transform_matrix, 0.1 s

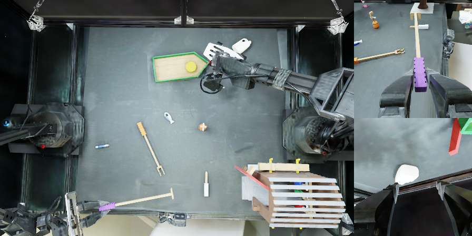R 289 -169 69, 43 -26 -86, 50 87 -1, 55. L -248 240 129, 20 -93 -31, -98 -21 -1, 16. Camera -6 -1 870, 7 2 -100, 2 -100 -2
right matrix: -0.753 0.497 0.432 0.289 0.426 0.868 -0.256 -0.169 -0.502 -0.008 -0.865 0.069; gripper: 0.055
left matrix: 0.053 -0.978 0.200 -0.248 -0.301 -0.206 -0.931 0.240 0.952 -0.011 -0.305 0.129; gripper: 0.016

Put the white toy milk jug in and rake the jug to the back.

right matrix: -0.683 0.568 0.458 0.302 0.465 0.823 -0.328 -0.183 -0.563 -0.011 -0.826 0.068; gripper: 0.056
left matrix: 0.052 -0.978 0.201 -0.248 -0.300 -0.207 -0.931 0.240 0.953 -0.012 -0.304 0.129; gripper: 0.000
